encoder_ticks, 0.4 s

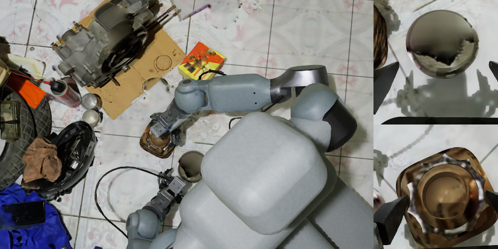R joints -51 66 -23 84 -17 -28 -47, 306 31 64, 3 48 -88, 100 -4 1, 91. L joints 86 -50 4 -95 13 1 34, 145 64 59, 10 -66 -74, -99 -14 0, 100. Camera 78 116 1739, 12 -11 -99, -69 -72 0
1467,2799,1787,3005,1851,1726,1517,91,3027,1477,2092,971,2201,2059,2438,100

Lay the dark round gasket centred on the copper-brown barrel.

1462,2809,1796,2994,1835,1735,1514,87,3027,1477,2092,971,2201,2059,2438,101
